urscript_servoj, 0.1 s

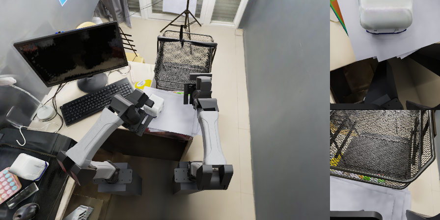R joints -1 72 72 -42 0 -1, 334 -213 217, 73 0 -68, 0 -100 0, 74. L joints -37 79 87 -86 -2 -5, 170 84 210, 18 -9 -98, -52 -85 -1, 74. Camera -121 -48 984, 46 -2 -89, -2 -100 1
servoj([-0.0132, 1.2626, 1.2525, -0.7380, -0.0087, -0.0089]) # right
rq_move(0) # right
servoj([-0.6445, 1.3836, 1.5210, -1.5050, -0.0312, -0.0889]) # left
rq_move(0) # left

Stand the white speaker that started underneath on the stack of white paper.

servoj([-0.6380, 1.3864, 1.5273, -1.5057, -0.0132, -0.0838]) # left
